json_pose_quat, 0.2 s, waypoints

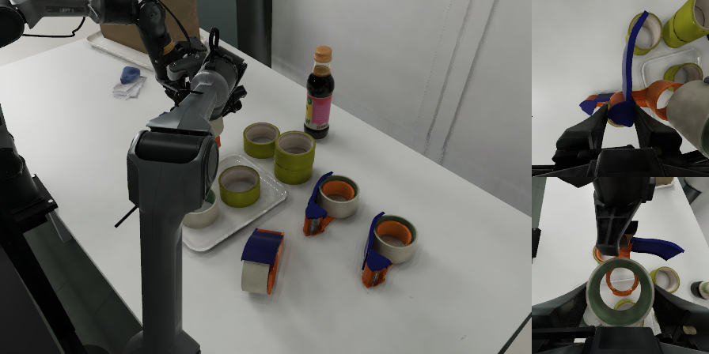R 349 95 172, 11 56 -82, 99 -13 4, 86. L 373 210 146, 17 -9 -98, -26 -97 4, 40. Camera -74 -582 749, 48 54 -69, 75 -66 0
{"right": {"position": [0.349, 0.095, 0.172], "rotation": [0.179, -0.713, -0.635, -0.236], "gripper": 0.086}, "left": {"position": [0.373, 0.210, 0.146], "rotation": [0.034, 0.987, -0.128, 0.093], "gripper": 0.040}}

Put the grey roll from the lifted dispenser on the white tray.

{"right": {"position": [0.333, 0.052, 0.179], "rotation": [0.162, -0.758, -0.581, -0.248], "gripper": 0.045}, "left": {"gripper": 0.000}}
